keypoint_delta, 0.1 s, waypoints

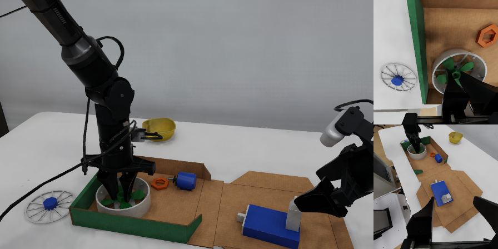R 210 315 397, -54 71 45, 64 0 77, 89. L -132 402 488, 0 100 -2, 98 -1 -19, 22. Camera 435, 0 45 89, 100 0 0

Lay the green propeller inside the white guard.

R501500501496498497503501502 L500506500479500505523500496
